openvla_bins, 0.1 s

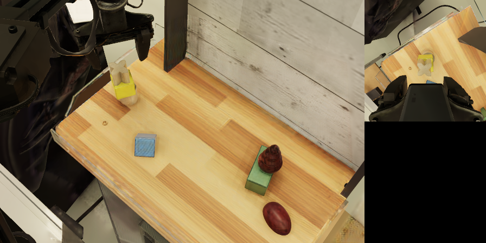R -86 -90 609, -1 54 84, 96 -24 17, 52. Camera 587, 0 -54 -84

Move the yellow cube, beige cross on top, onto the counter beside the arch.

127 129 131 127 125 124 255
